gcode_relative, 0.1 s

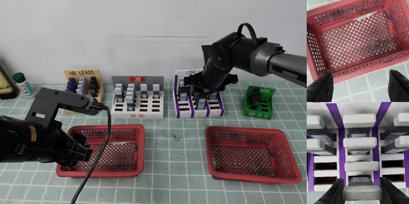R 476 -124 116, 42 1 -91, 4 -100 1, 31. L 236 193 194, 45 -14 -88, -30 -95 -1, 49. Camera 18 26 553, 68 1 -73, 0 -100 -2

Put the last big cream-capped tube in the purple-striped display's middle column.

T1 G91 G1 X0.2 Y-0.5 Z-1.1 A0.0 B0.0 C0.0 S11.7
T2 G91 G1 X0.0 Y0.0 Z0.0 A0.0 B0.0 C0.0 S49.3
